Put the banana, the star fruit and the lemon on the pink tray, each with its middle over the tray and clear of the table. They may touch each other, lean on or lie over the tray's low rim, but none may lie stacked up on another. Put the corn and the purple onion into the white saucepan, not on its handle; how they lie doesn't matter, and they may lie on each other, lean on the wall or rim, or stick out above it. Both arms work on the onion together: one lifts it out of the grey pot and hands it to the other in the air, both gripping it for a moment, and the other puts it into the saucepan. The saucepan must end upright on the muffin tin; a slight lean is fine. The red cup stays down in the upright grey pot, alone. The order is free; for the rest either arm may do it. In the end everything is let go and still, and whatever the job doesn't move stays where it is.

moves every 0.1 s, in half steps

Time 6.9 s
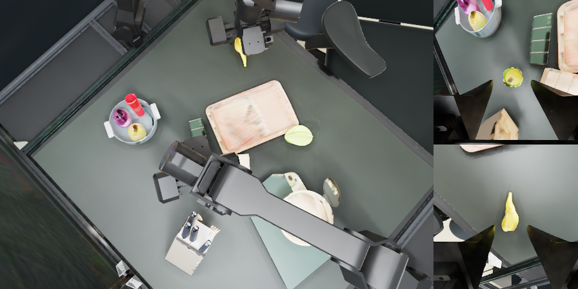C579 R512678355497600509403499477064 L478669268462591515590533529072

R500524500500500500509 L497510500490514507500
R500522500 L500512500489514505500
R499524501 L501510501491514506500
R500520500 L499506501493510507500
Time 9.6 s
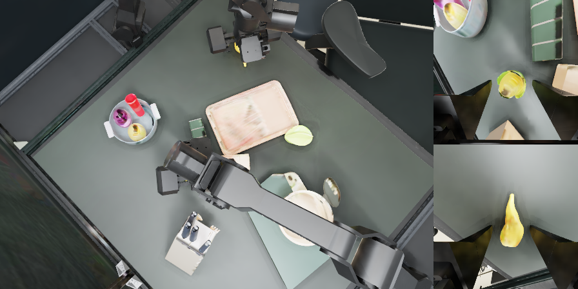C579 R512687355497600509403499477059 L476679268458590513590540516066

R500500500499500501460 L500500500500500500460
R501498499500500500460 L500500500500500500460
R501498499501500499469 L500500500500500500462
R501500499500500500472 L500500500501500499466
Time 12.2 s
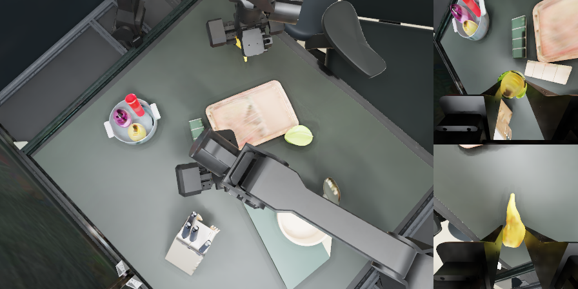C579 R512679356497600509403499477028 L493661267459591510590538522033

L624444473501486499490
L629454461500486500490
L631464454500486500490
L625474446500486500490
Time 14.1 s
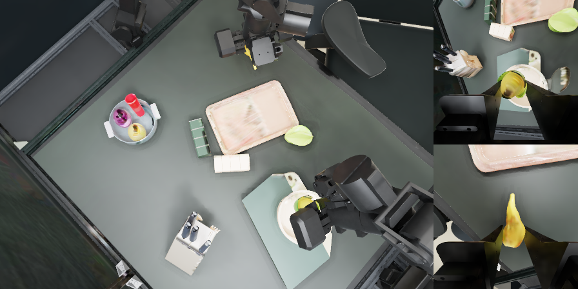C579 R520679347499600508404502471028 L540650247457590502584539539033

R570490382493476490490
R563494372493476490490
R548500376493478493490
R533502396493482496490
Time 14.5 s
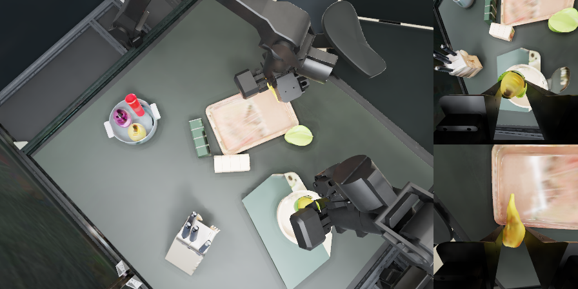C579 R531678322504600504410505457028 L540650247457590502584539539033

R517502434494488497490
R508502473499494499490
R503500494
hold
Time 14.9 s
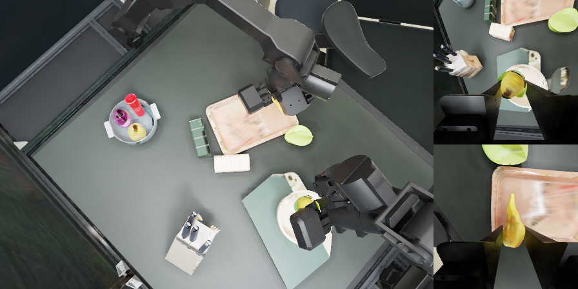C579 R532679316504600503412505453028 L540650247457590502584539539033

hold
hold
R500506500 L499512499
R500510500 L497524497
R500512500 L497530494
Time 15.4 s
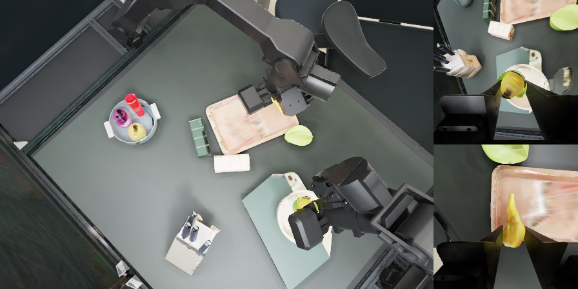C579 R533680316504600503412505453028 L540652247457590502583539539033

R500510500 L499530496
R499510499 L499526496
R499510499 L499524496
R500510500 L499522496
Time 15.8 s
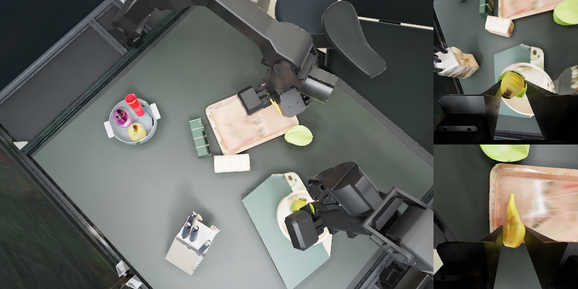C579 R532681316504600503412505453028 L539657246457590502583539539033

R500508500 L497520497
R500504500 L499512499
R500506500 L500510500
R500506500 L501514501
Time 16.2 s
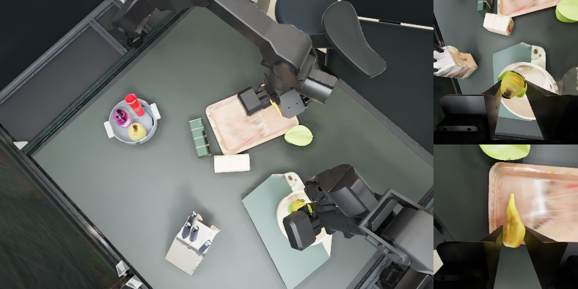C579 R532683316504600503412505453028 L539660246456590502583539539033

R500506500 L501516499
R499508499 L500514500
R499506499 L500512500
R500506500 L501512501
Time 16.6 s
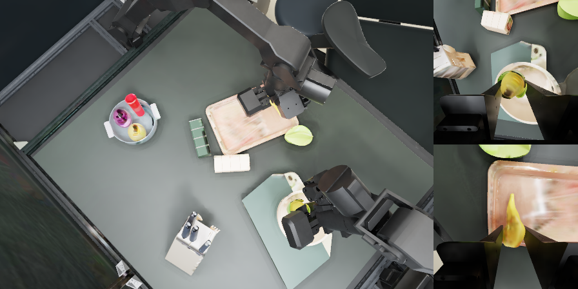C579 R532684316504600503412505453028 L539662246456590502583539539033

R501504501 L500512500
R500504500 L500510500
R500506500 L500510500
R500504500 L500512500
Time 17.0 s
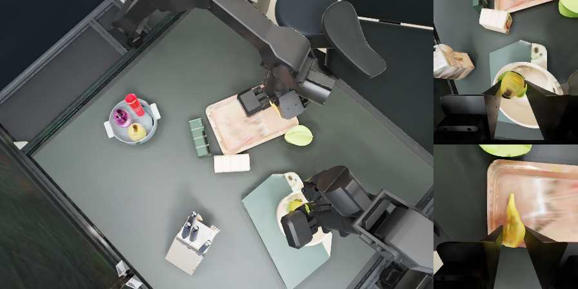C579 R532685316504600503412505453028 L539664246456590502583539539033

R499506499 L500512500
R499504499 L500510500
R500506500 L500510500
R500506500 L500510500
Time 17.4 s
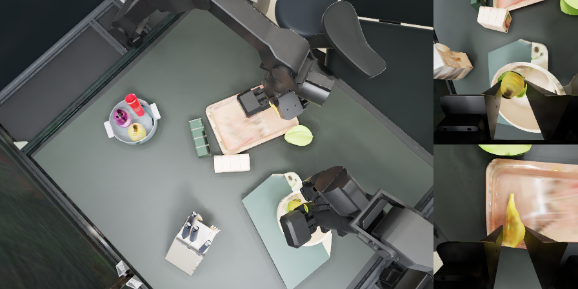C579 R532685316504600503412505453028 L539666246456590502583539539033

R500506500 L501512499
R499504501 L501508501
L500504500
hold
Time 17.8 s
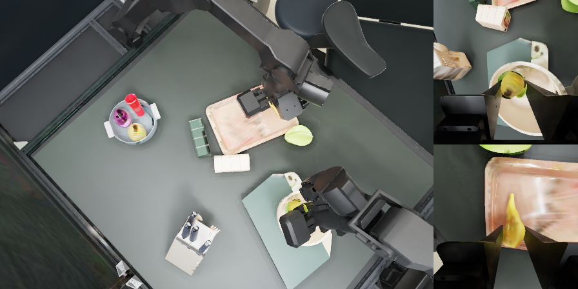C579 R532686316504600503412505453028 L539667246457590502583539539033

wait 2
R500500500500500500529 L501502501500500500521
R501498499500500500529 L500502500500500500521
R500500500500500500527 L500500500500500500520
R500500500500500500506
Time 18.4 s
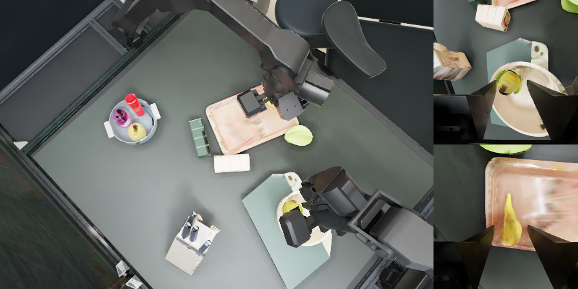C579 R532686316504600503412505453056 L539667246456590502583539539054

hold
hold
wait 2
R501492499 L500488500
R500484500 L500476500
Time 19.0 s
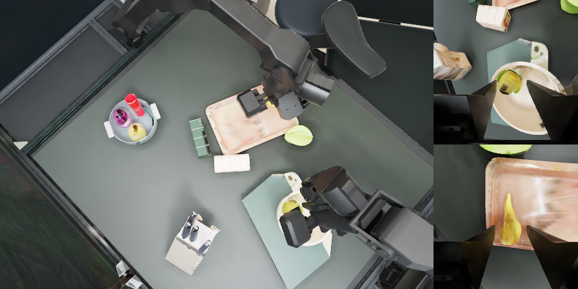C579 R532685316504600503412505453055 L539666246457590502583539539053

R500480500 L500470500
R500480500 L501472499
R500478500 L501470499
R500486500 L500480500
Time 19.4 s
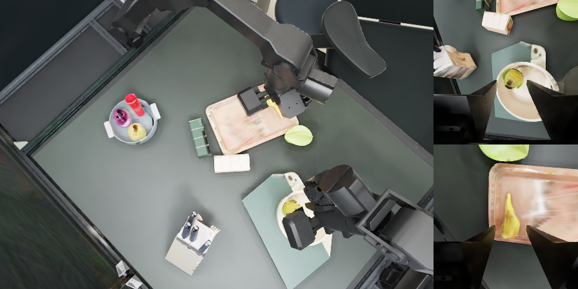C579 R532681316504600503412505453055 L539660246457590502583539539053

R501488499 L500482500
R501484501 L500476500
R500480500 L500470500
R500480500 L500468500
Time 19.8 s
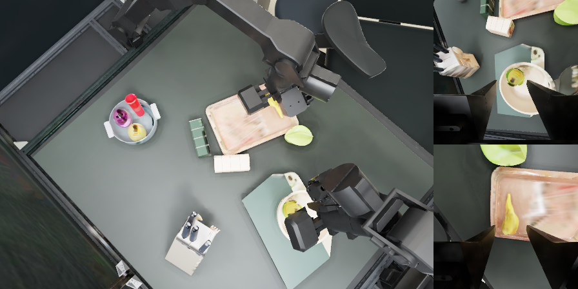C579 R532678316504600504412505453055 L539656246457590502583539539053

R500480500 L500470500
R500488500 L500480500
R500496500 L500494500
hold
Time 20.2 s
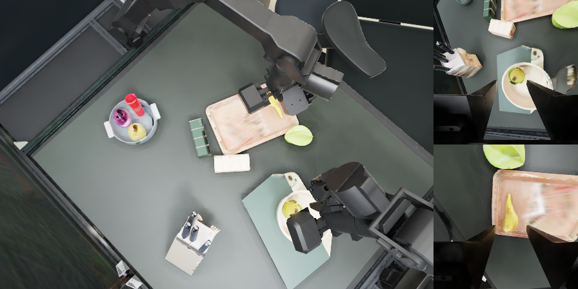C579 R532676316504600503412505453055 L539652246457590502583539539053

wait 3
R492498491
R471490470496502499500
R436484439493504498500
R402478419492504497500
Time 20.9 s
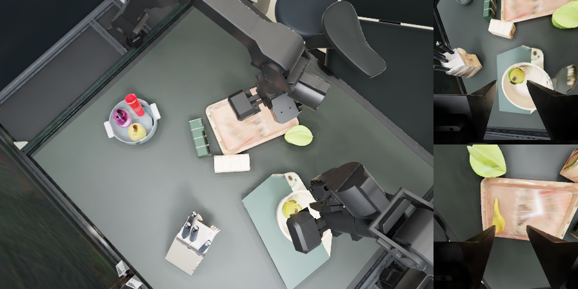C579 R524674308505600501411505454055 L539653246457590502583539539053

R372474410489504497500
R346474412487504498500
R327478425486504500500
R313484444486506503500
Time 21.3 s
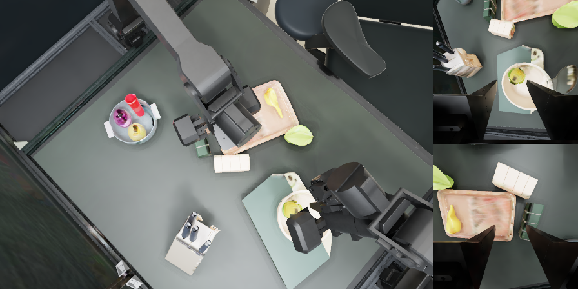C579 R493668292507599492410503457055 L539653246457590502583539539053

R314490468484506504500
R323496490486506505500
R339504508489506508500
R361508523490506510500
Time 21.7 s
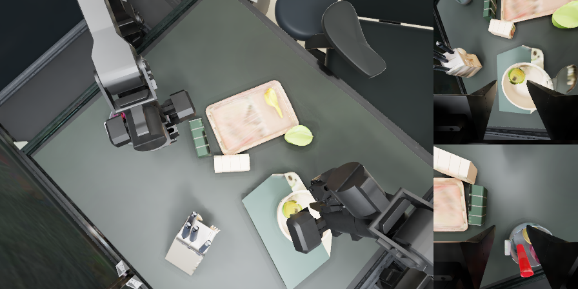C579 R458667290503599483408496461055 L539653246457590502583539539053

R388510528491504508500
R419510525493502507500
R453506518496502504500
R483504508
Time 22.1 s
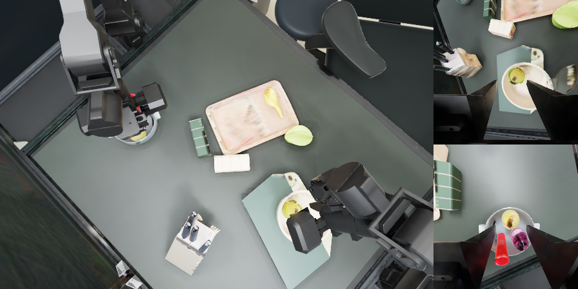C579 R444669294499598479408491462055 L539653246457590502583539539053

hold
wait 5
L501500504501498499500
L501504518507494493500
L499508540513490488500
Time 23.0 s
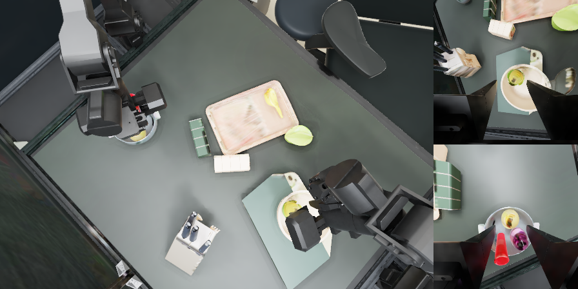C579 R444669294499598479408491462055 L539653248459591503583536542053

L500514558519484479500
L504520574522478474500
L507524582525472468500
L510530591525470465500
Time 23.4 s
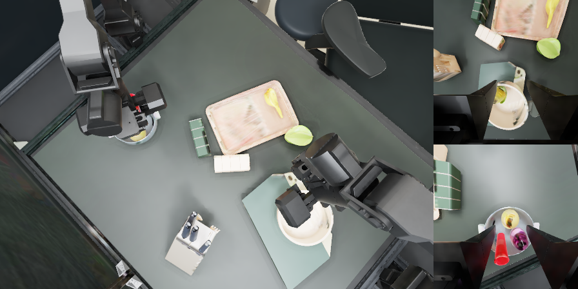C579 R444669294499598479408491462055 L540658262475596511579514559053

L512534594523466461500
L518536594519466459500
L521536591515466458500
L521536582512468461500
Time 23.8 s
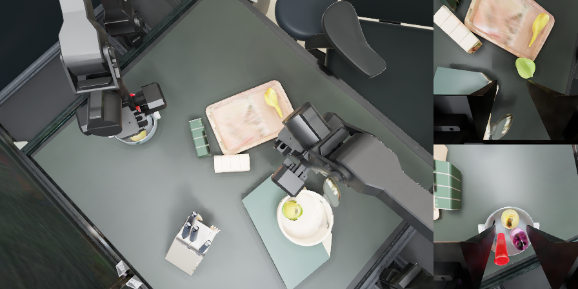C579 R444669294499598479408491462055 L543666280498598520562486577053

L521534571509470463500
L519530557505474470500
L515522544503480477500
L511512528503490486500
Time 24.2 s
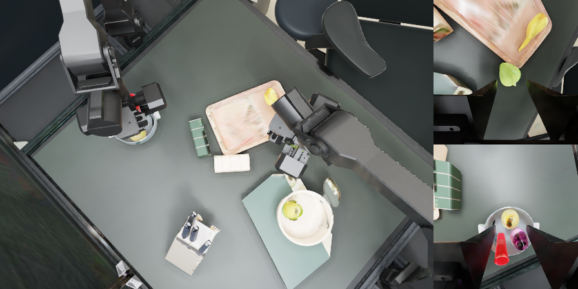C579 R444669294499598479408491462055 L546672291513596524545473585053

L504504510500496494500
hold
hold
hold
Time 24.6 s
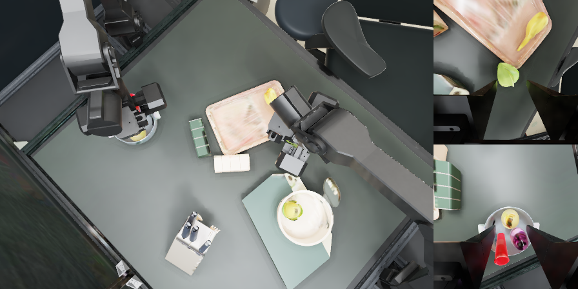C579 R444669294499598479408491462055 L547672291514596524544473586053

hold
hold
R500512497 L501504501503490503520
R500522494 L503510503504478507520
R500518497 L503508503503484506510
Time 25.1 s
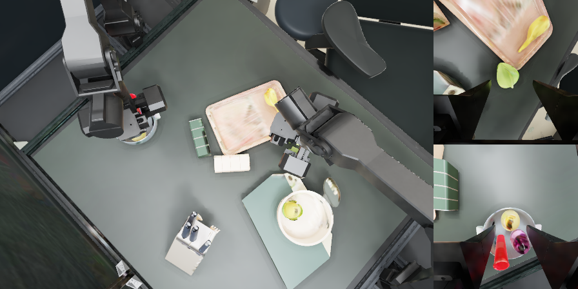C579 R444671294499598479408491463055 L547673292509596526537473589075

R499516496 L503508503501486504500
R500522494 L501506504503482506500
R501518496 L501506501503484506500
R500516497 L504508501501484504500
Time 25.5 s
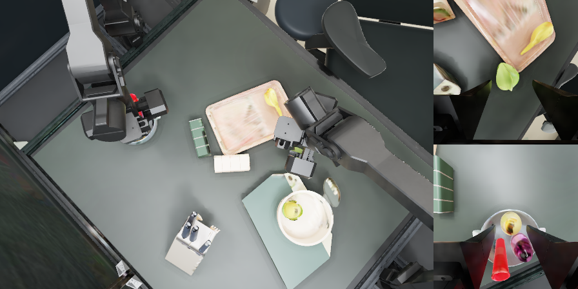C579 R444675293499598479408491463055 L548674292503596527528473592074

R499518496 L504508501503484506500
R500520497 L504508501503482506500
R501512499 L501504501503490503500
R500506500 L500508503
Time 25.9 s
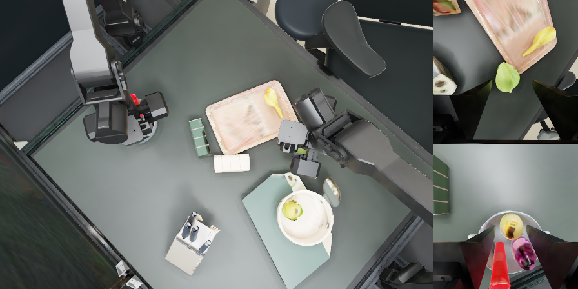C579 R444678293499598479408491463055 L548676292497596529520473594074

R500506500 L500512503
R500506500 L500514503
R500506500 L500514500
R500504500 L501514501
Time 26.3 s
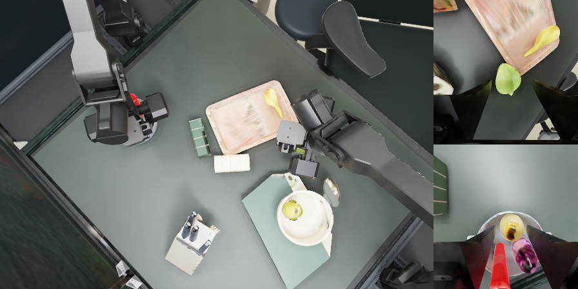C579 R444679292499598479408491463055 L548678292497596529520472594074

R501504499 L499512501
L500510503
R500504500 L500510500
R499504499 L501510501
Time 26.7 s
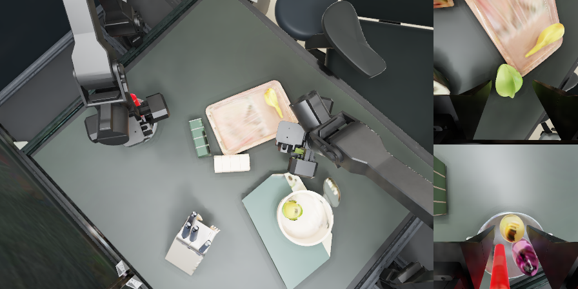C579 R444679292499598479408491463055 L548680293497596529520472594074

R500504500 L501510501
R501504499 L500510503
L499510501
R500504500 L501510501
